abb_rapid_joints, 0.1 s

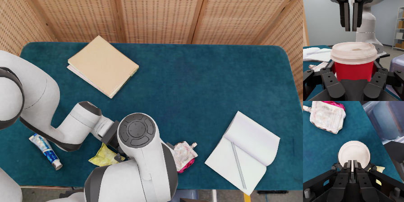R joints 1 -38 52 -160 38 128 94, 226 16 179, 0 0 -100, -88 47 0, 6. L joints 24 33 -23 -148 -56 101 127, 220 16 94, -47 -88 -3, -88 47 1, 67. Camera 143 -20 861, 37 4 -93, 10 -99 0
T_ROB_R: MoveAbsJ [1.4,-38.0,52.3,-160.3,38.4,128.0,94.0], vmax, fine, tool0;
T_ROB_R: g_MoveTo 5.8;
T_ROB_L: MoveAbsJ [23.8,32.8,-22.8,-147.7,-56.5,101.0,126.5], vmax, fine, tool0;
T_ROB_L: g_MoveTo 67.3;

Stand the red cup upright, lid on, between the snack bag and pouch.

T_ROB_R: MoveAbsJ [1.6,-38.0,52.7,-160.5,38.5,128.1,94.2], vmax, fine, tool0;
T_ROB_R: g_MoveTo 5.6;
T_ROB_L: MoveAbsJ [23.4,35.1,-22.1,-146.1,-55.8,102.3,127.1], vmax, fine, tool0;
T_ROB_L: g_MoveTo 67.0;
